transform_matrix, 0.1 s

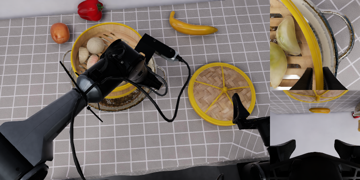R 193 -285 184, 98 6 -19, -5 100 5, 100. L 291 5 161, 24 -19 -95, -64 -77 -1, 9. Camera 20 48 800, 34 -3 -94, -10 -99 0
right matrix: -0.197 -0.052 0.979 0.193 0.036 0.998 0.060 -0.285 -0.980 0.047 -0.195 0.184; gripper: 0.100
left matrix: 0.731 -0.640 0.239 0.291 -0.611 -0.769 -0.190 0.005 0.305 -0.007 -0.952 0.161; gripper: 0.009

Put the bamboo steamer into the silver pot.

left matrix: 0.731 -0.638 0.242 0.290 -0.608 -0.770 -0.195 0.004 0.311 -0.004 -0.950 0.149; gripper: 0.000
